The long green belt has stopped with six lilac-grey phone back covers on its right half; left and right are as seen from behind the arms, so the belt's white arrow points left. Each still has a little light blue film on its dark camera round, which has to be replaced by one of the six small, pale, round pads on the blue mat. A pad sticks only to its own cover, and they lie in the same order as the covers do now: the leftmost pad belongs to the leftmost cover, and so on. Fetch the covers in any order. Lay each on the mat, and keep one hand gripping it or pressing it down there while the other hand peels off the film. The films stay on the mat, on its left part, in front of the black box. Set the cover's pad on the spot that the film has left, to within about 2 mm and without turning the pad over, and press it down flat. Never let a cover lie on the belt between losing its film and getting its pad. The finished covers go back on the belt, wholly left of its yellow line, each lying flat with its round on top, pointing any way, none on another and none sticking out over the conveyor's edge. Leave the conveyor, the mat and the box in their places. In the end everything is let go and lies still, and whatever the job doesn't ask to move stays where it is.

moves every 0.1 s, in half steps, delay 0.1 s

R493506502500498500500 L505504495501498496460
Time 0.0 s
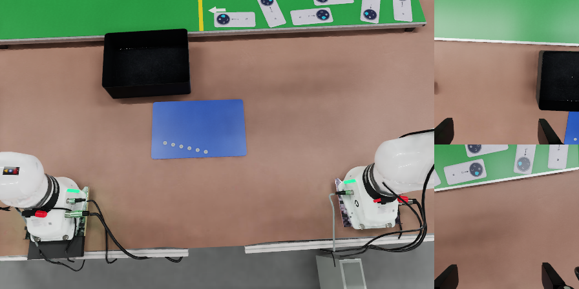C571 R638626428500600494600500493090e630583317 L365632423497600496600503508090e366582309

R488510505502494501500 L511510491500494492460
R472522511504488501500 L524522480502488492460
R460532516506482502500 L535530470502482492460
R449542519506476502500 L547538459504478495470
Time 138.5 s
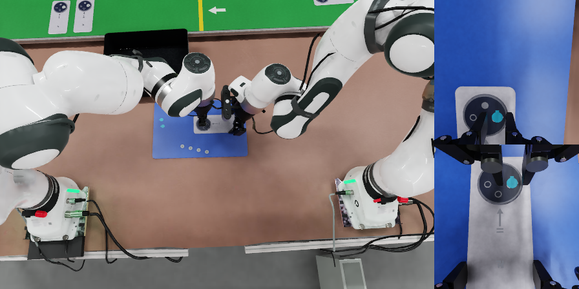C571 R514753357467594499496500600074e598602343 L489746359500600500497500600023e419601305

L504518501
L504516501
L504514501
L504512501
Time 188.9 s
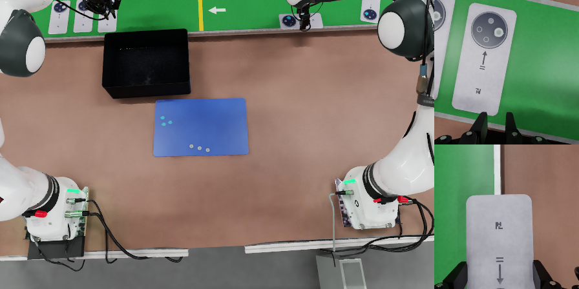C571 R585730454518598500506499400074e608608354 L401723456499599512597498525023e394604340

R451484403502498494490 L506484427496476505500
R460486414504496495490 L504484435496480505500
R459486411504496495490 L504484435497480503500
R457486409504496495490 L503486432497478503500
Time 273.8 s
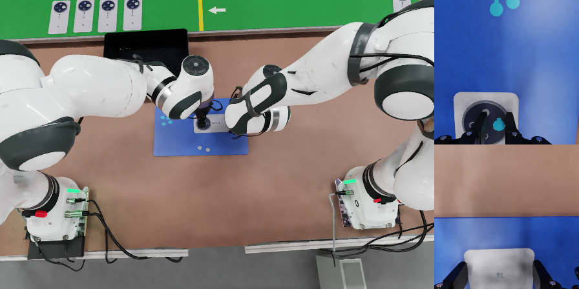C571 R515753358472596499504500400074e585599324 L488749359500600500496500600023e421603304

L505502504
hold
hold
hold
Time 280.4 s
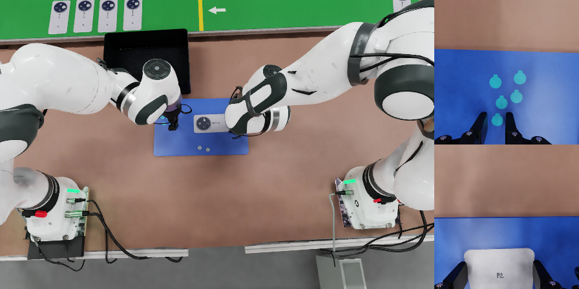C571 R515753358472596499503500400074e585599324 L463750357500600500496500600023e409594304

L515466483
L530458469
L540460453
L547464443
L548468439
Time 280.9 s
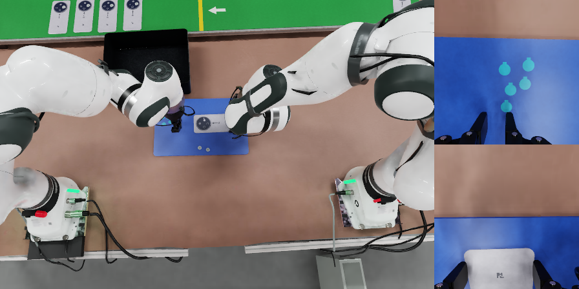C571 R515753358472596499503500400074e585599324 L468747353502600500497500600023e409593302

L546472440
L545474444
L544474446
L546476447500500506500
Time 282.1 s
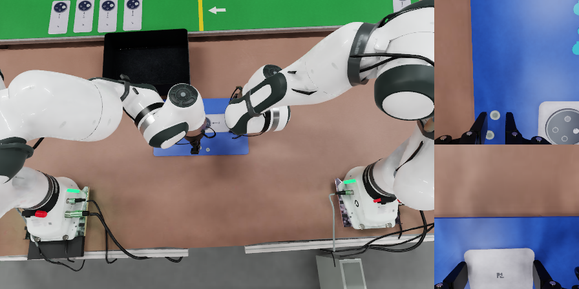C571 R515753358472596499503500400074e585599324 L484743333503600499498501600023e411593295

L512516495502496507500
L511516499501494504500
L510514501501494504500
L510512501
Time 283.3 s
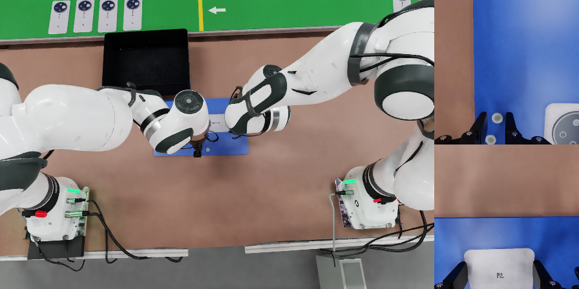C571 R515753358472596499503500400074e585599324 L486747332501600500497500600023e415596291

hold
hold
hold
hold
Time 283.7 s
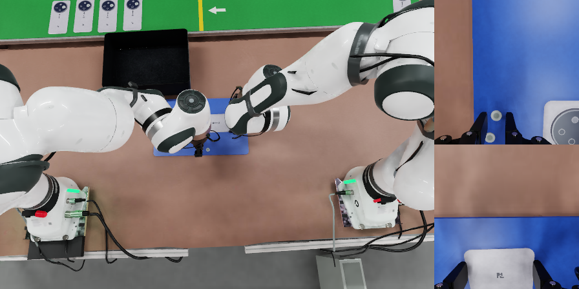C571 R515753358472596499503500400074e585599324 L486747333500600500497500600023e416596291

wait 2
L499506498
L499512498
L501512498
L501514498
L502516499
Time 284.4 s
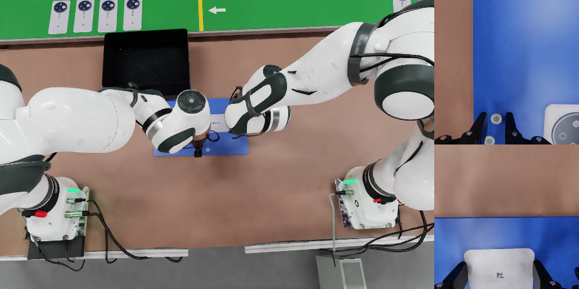C571 R515753358472596499503500400074e585599324 L485748332499600500496500600023e416597290

L505514497
L507514498
L508510500
L508508502
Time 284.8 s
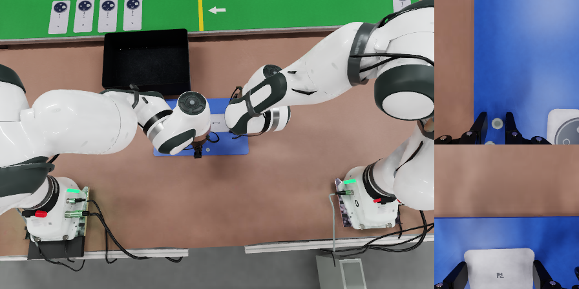C571 R515753358472596499503500400074e585599324 L485749332498600500495500600023e417597290

L508506502
L508506502e506506493
L508504502e506504493
L507504504
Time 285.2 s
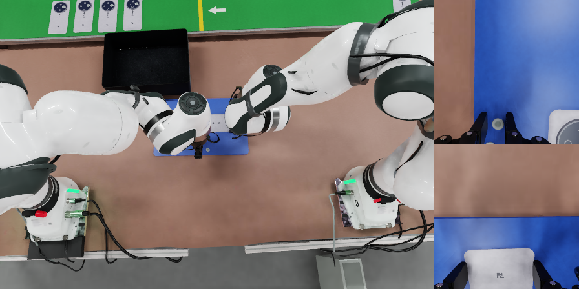C571 R515753358472596499503500400074e585599324 L485750332499600499495501600023e418598290

L505504505
L503502505
hold
hold
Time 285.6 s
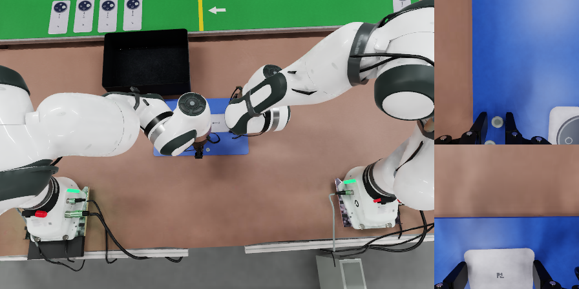C571 R515753358472596499503500400074e585599324 L486751332500600500496500600023e418598290

hold
hold
hold
hold
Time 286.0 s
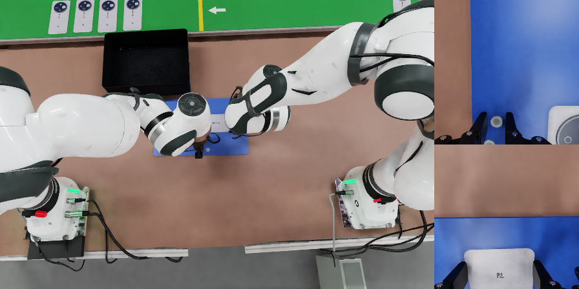C571 R515753358472596499503500400074e585599324 L486751332500600500496500600023e418598289

L498500499500500500481
L498500499500500500481
L498500499500500500482
L498500501500500500493
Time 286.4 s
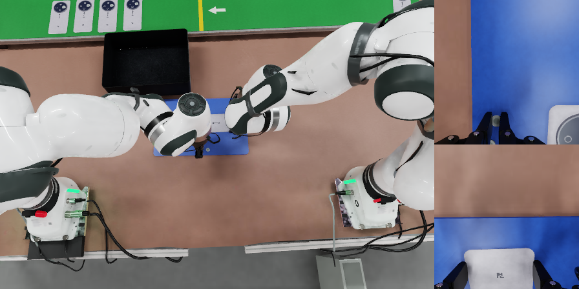C571 R515753358472596499503500400074e585599324 L486750332500600500496500600012e418598289

L498500501500500500493
L498500501500500500493
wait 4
L498496501
L498492501
L498476506
L500462508
L504458524
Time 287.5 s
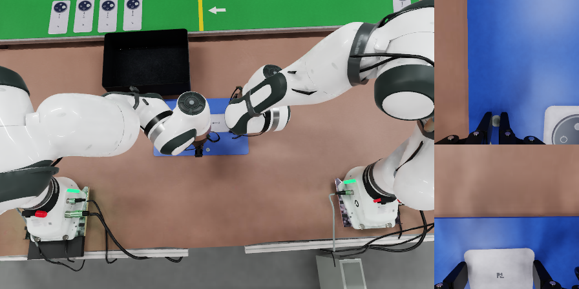C571 R515753358472596499503500400074e585599324 L486750334500600501496499600012e418598289

L506456537
L509460550
L508464560
L510468567495504503490
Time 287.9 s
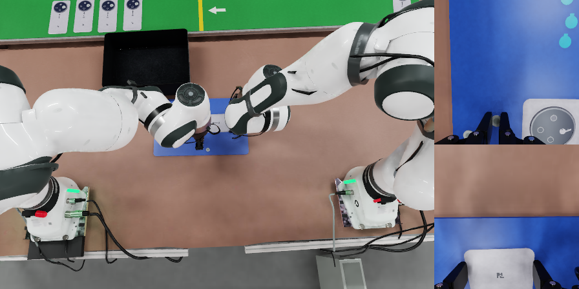C571 R515753358472596499503500400074e585599324 L487747340501600502495498600012e418598290

L509472571497504503490
L511478572
L511482565498502506490
L511490551498502506490
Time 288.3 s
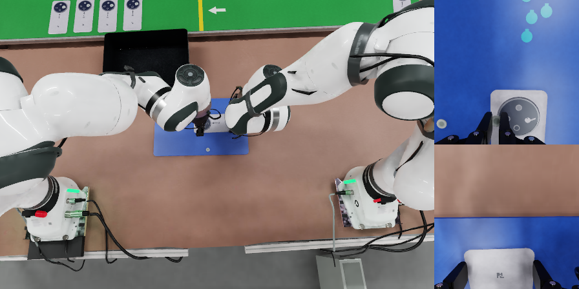C571 R515753358472596499503500400074e585599324 L488743350503600501496499600012e418598294

L509500542498502506490
L509506536498502506490
L508510529498502506490
L509508521498502506490
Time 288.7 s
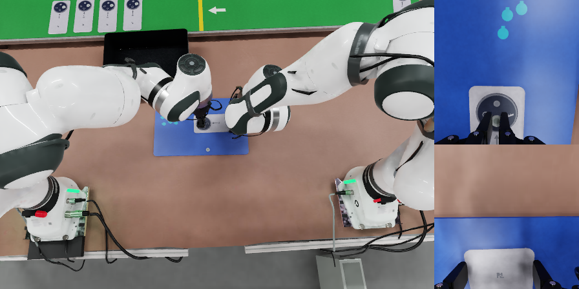C571 R515753358472596499503500400074e585599324 L488743358502600501495499600012e419600297

L509510513496502505490
L509514505
L510516503
L508514500
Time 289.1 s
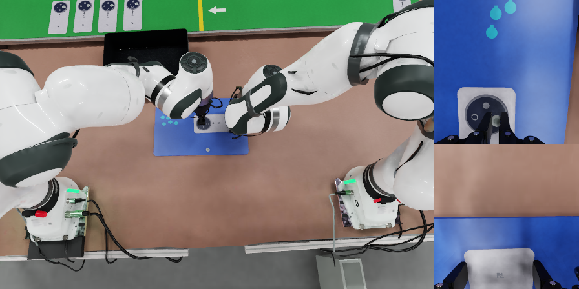C571 R515753358472596499503500400074e585599324 L488745360501600502496498600012e421602298

L509512498
L511512499
L511506497
L511504497
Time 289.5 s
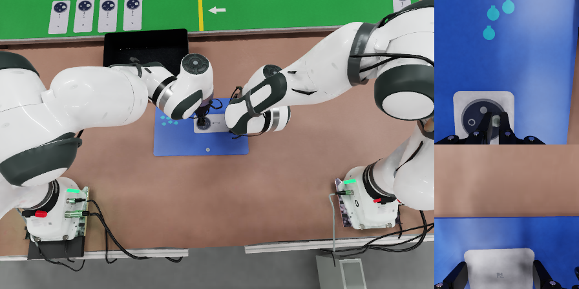C571 R515753358472596499503500400074e585599324 L488747360500600502496498600012e422603298

L513500497
L513500497
L513500497
L512500495
L509500496
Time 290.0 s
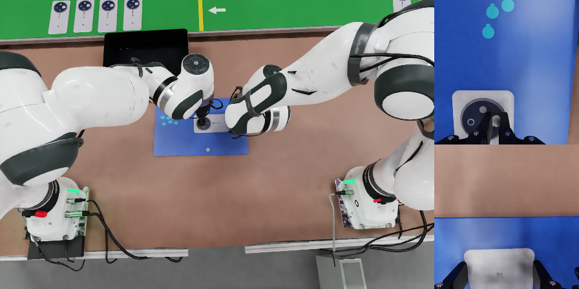C571 R515753358472596499503500400074e585599324 L489747360500600501497499600012e423603299

L505500497
hold
hold
hold
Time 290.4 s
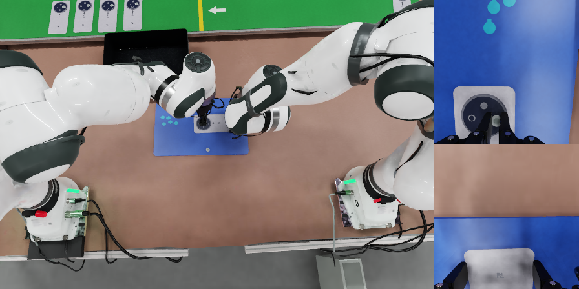C571 R515753358472596499503500400074e585599324 L490747360500600500496500600012e423603300

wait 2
L501502498
L501506498
L501508498
L500508500
L501508502
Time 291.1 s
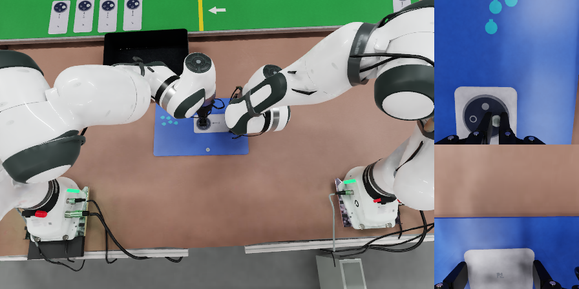C571 R515753358472596499503500400074e585599324 L489748359499600499496501600012e423604300

L501506502
L503506503
L501506502
L501506502
L501506502
L501506502
L502508501
L500506500
L500506500
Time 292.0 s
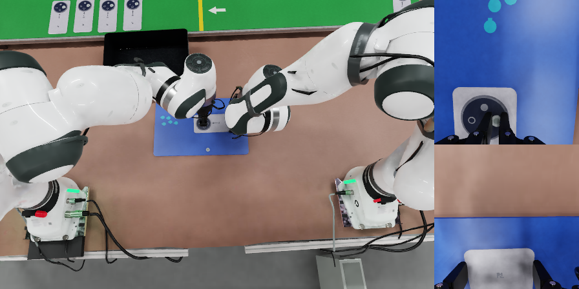C571 R515753358472596499503500400074e585599324 L490749360499600499496501600012e424604300

L500504500
hold
hold
hold
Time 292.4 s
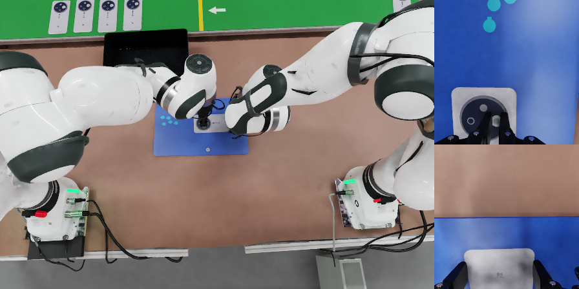C571 R515753358472596499503500400074e585599324 L490749360499600499496501600012e424605300

L500500500502502499516
L500500500502500499516
L500500500502500499516
L498498499500500500506
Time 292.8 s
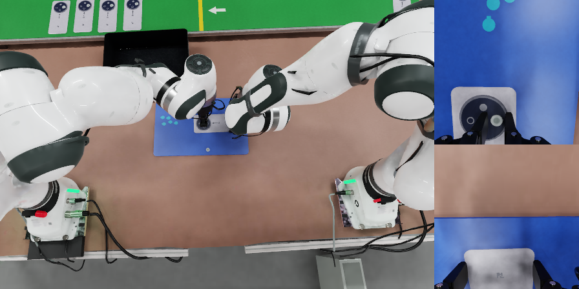C571 R515753358472596499503500400074e585599324 L490749360500600500497500600025e424605300

L496496501
L496492501
L496488501
L496482501
L496478501
L496474501
L496474501
L496476501
L496476501
L496476501
L494478498
L493484496
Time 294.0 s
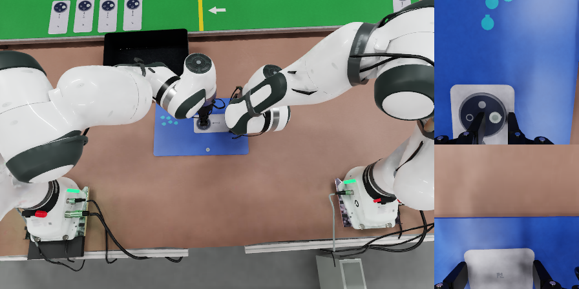C571 R515753358472596499503500400074e585599324 L491748361501600500496500600028e423604300

L490490493
L490498493
L490502497
L494502500
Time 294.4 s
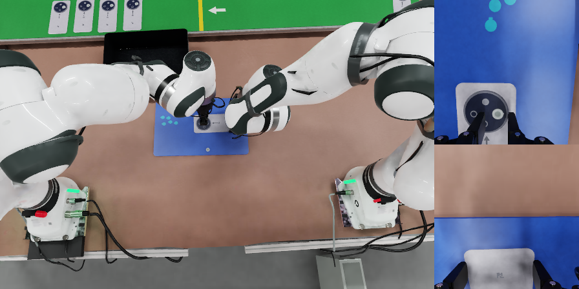C571 R515753358472596499503500400074e585599324 L490746360500600499497501600028e422603299

L498502501
hold
hold
hold
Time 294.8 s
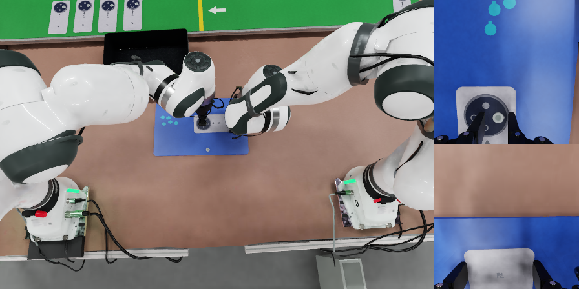C571 R515753358472596499503500400074e585599324 L489746360500600499498501600028e422603299

L502500501502498499473
L501500502502498499473
L503504503502500499474
L501506502502500499491
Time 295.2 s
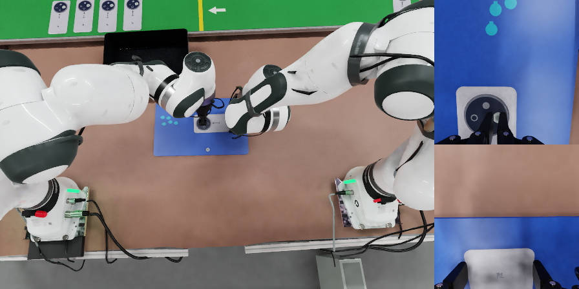C571 R515753358472596499503500400074e585599324 L489746360499600500497500600005e422603299

L501510502
L501514502
L503516503
L505518504
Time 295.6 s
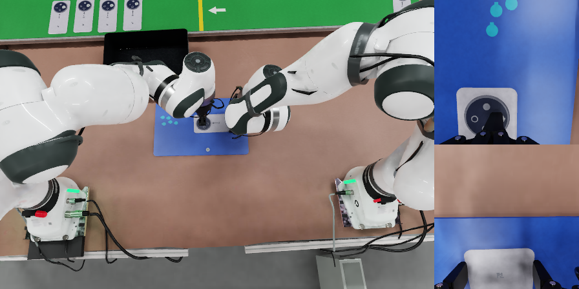C571 R515753358472596499503500400074e585599324 L489747359499600499497500600001e422603299

L505520504
L507522504
L507522504
L507522504
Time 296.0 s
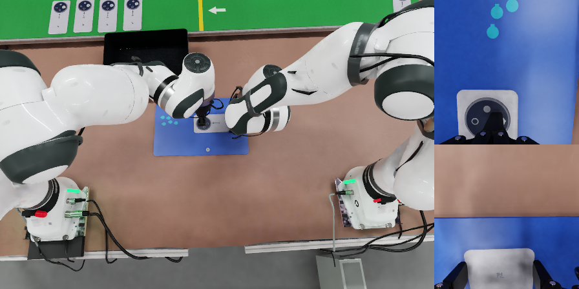C571 R515753358472596499503500400074e585599324 L488747359499600499497500600001e422603299

L507522506
L509522507
L509520507
L509520507
L509520507
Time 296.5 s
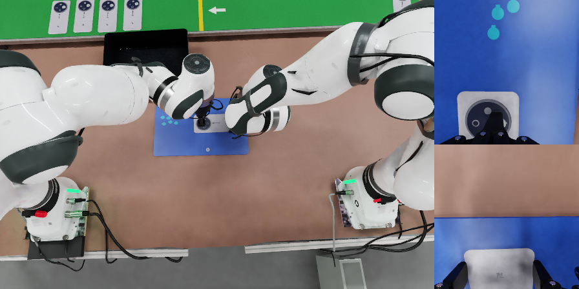C571 R515753358472596499503500400074e585599324 L488747359499600500497500600001e422603299

L509520507
L509510507
L509496505
L509488505
